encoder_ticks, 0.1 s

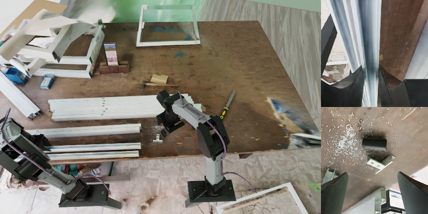R joints 31 113 89 -65 -1 89, 305 -85 76, 2 3 -100, -85 -53 -3, 72. L joints 49 102 75 -63 0 -41, 211 517 75, 1 -1 -100, 100 1 1, 19. Camera -120 -45 978, 53 -2 -85, -3 -100 1
2397,3328,3063,1313,2039,3056,72,2608,3212,2904,1329,2053,1579,19

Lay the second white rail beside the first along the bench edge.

2397,3349,3059,1307,2046,3056,72,2609,3219,2886,1352,2052,1579,0
